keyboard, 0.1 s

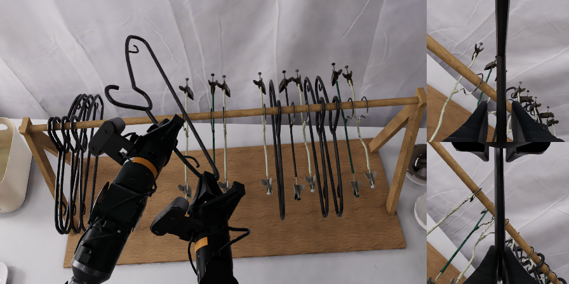R -64 671 368, -9 17 98, 65 -74 18, 4. L -140 629 455, 16 41 90, 66 -72 22, 19. Camera 1075, -6 83 56, 100 8 0

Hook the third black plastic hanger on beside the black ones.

R> x4 L> r1 x2
